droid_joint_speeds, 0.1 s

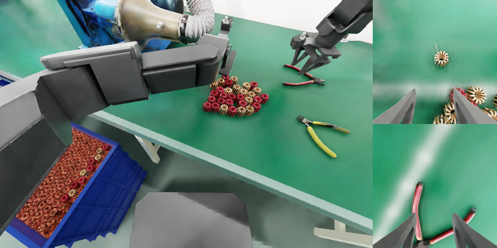R joints -90 41 103 -52 -13 77 -4, 645 -359 59, 2 15 -99, 99 16 4, 45. L joints 65 -6 -84 87 62 56 -51, 649 -80 64, 62 -25 -74, -37 -93 0, 47. Torso joints 120. Base. Camera 220 24 407, 50 0 -87, 1 -100 0

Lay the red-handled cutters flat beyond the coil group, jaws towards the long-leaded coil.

[-0.09, 0.06, 0.15, -0.17, -0.01, -0.02, 0.13, 0.55, 0.07, 0.20, 0.00, -0.29, 0.04, 0.00, -0.02, 0.52, 0.000, 0.000, 0.000, 0.00]
